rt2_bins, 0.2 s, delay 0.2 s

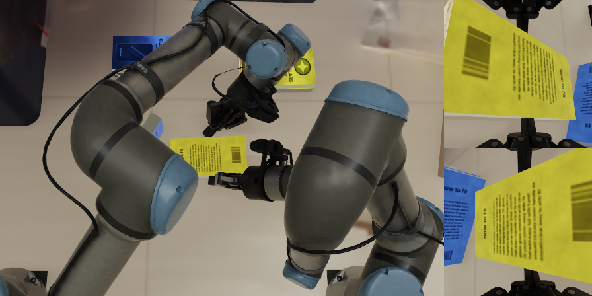R 272 -56 22, 19 70 -69, 3 -71 -71, 0. L 390 -45 22, -51 59 -62, -4 71 71, 0. Camera 1 -1 1236, 28 -6 -96, -1 -100 6

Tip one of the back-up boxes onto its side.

0 128 128 135 128 128 128 254 127 128 135 128 128 128 255
